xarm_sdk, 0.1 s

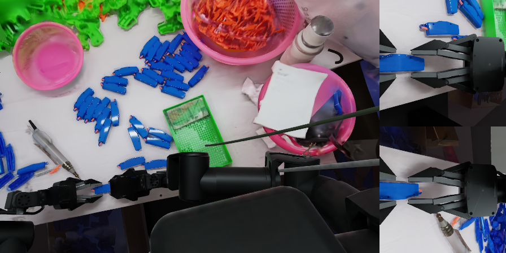R 171 264 24, 3 82 -57, 100 -4 0, 28. L 173 322 24, -3 -71 -70, -100 4 0, 28. Camera 153 27 886, 19 -4 -98, -19 -98 0
right.set_servo_cartesian([170.7, 264.0, 23.6, 179.6, -55.1, 88.2])
right.set_gripper_position(221)
left.set_servo_cartesian([173.4, 321.8, 24.2, 180.0, -45.3, -92.4])
left.set_gripper_position(223)

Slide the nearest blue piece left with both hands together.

right.set_servo_cartesian([171.6, 262.9, 23.3, 179.5, -54.6, 88.2])
right.set_gripper_position(355)
left.set_servo_cartesian([173.3, 321.9, 24.0, 180.0, -45.3, -91.9])
left.set_gripper_position(353)
